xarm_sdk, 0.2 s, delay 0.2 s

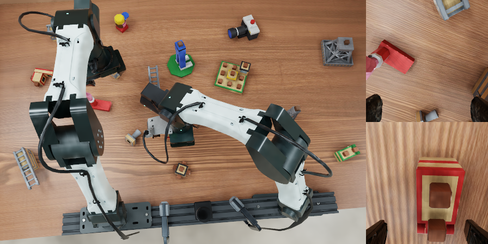R 231 45 43, -2 -4 -100, 100 3 -2, 68. L 387 254 137, -1 0 -100, 34 -94 -1, 68. Camera -4 50 883, 31 -1 -95, -7 -100 -1
right.set_servo_cartesian([230.6, 45.3, 42.9, -178.7, 2.1, 91.6])
right.set_gripper_position(609)
left.set_servo_cartesian([387.4, 253.8, 136.6, -179.7, 0.4, 19.9])
left.set_gripper_position(608)

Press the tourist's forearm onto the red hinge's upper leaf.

right.set_servo_cartesian([224.6, 32.3, 118.2, -181.4, -1.1, 91.5])
left.set_servo_cartesian([383.8, 256.5, 141.0, -176.0, -0.5, 5.8])
left.set_gripper_position(609)
